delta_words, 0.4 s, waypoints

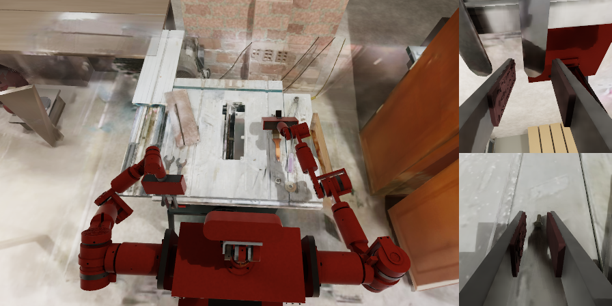R 244 1140 837, -1 64 77, 100 0 1, 18. L -239 1144 363, 10 93 -35, 99 -13 -7, 31. Camera 1156, 1 88 48, 100 -1 0

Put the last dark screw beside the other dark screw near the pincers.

R left 1 up 10 near 5 close 1 L left 1 up 13 near 1 tipleft 1 close 1
